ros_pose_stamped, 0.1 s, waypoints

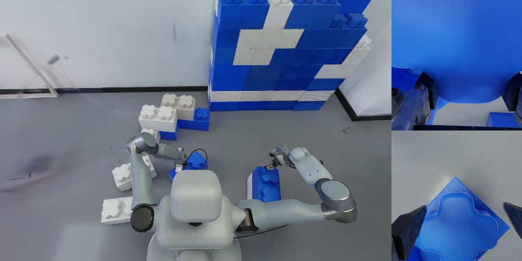R 377 -509 410, 25 18 -95, 59 -81 1, 86. L 460 93 175, 18 -3 -98, 8 100 -1, 52. Camera -127 12 1595, 55 -2 -84, -1 -100 1
right_pose: {position: {x: 0.3771, y: -0.5089, z: 0.4097}, orientation: {x: -0.939, y: -0.308, z: -0.148, w: 0.046}}
right_gripper: {position: 0.0856}
left_pose: {position: {x: 0.4599, y: 0.0934, z: 0.1751}, orientation: {x: 0.040, y: 0.995, z: -0.009, w: 0.092}}
left_gripper: {position: 0.0521}

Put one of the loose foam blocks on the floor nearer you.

right_pose: {position: {x: 0.3737, y: -0.5010, z: 0.3696}, orientation: {x: -0.937, y: -0.311, z: -0.153, w: 0.048}}
right_gripper: {position: 0.0814}
left_pose: {position: {x: 0.4589, y: 0.0951, z: 0.1677}, orientation: {x: 0.046, y: 0.995, z: -0.007, w: 0.088}}
left_gripper: {position: 0.0178}
